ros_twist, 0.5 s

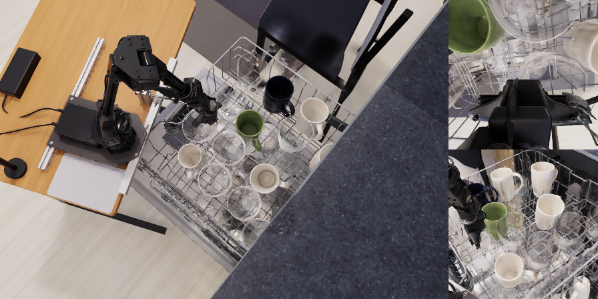R 198 151 109, 6 17 -98, -57 -81 -17, 14. Camera 366 -236 1118, -9 29 -95, 96 29 0

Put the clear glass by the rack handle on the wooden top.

twist: {linear: {x: 0.010, y: 0.013, z: 0.003}, angular: {x: 0.01, y: -0.05, z: 0.02}}
gripper: {position: 0.000}
